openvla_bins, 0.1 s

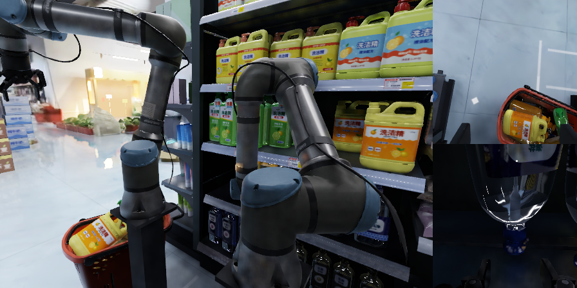R 400 112 1019, 62 -47 62, -75 -13 65, 54. L -713 -165 800, -24 85 47, 53 -29 80, 88. Camera 538, 0 -98 -21

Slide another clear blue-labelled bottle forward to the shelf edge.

128 128 129 128 128 128 158 128 128 128 128 128 128 255
